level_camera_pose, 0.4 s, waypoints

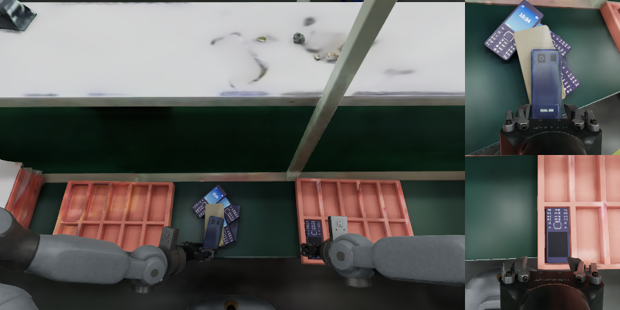R 262 914 146, 1 98 20, 100 0 -4, 70. L -74 986 164, 46 84 30, 88 -37 -31, 61. Camera 1024, 0 88 47, 100 -1 0
R566729286501598520600500496070 L482746291546584530588463469061

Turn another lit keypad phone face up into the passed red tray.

R565729287501598521600500496071 L481747291546584530588463470013
